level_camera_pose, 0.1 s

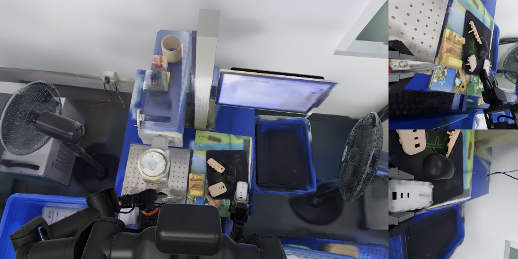R 235 1340 188, 22 47 85, 98 -10 -19, 53. L -123 1293 165, 73 67 12, 17 0 -99, 21. Camera 1362, 1 93 36, 100 -1 0
R559835297522547585598490481053 L469823291573567512517500401021

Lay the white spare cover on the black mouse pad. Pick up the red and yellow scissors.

R559835297522547585598490480071 L469823291573567512517500401000
